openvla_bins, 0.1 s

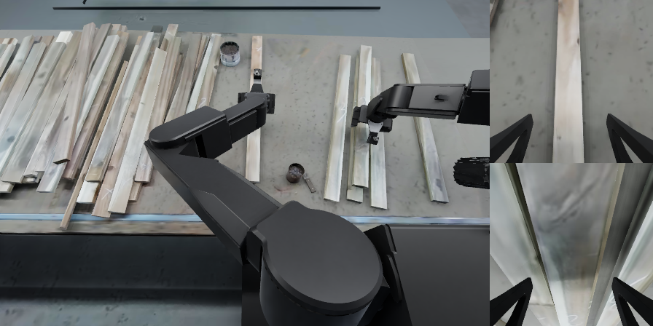R 446 -136 859, 6 26 96, -97 -22 12, 83. L 42 -220 849, 4 -24 97, 100 4 -3, 79. Camera 752, -1 -45 -89

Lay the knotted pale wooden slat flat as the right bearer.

128 129 129 128 127 128 109 128 128 128 128 128 128 206
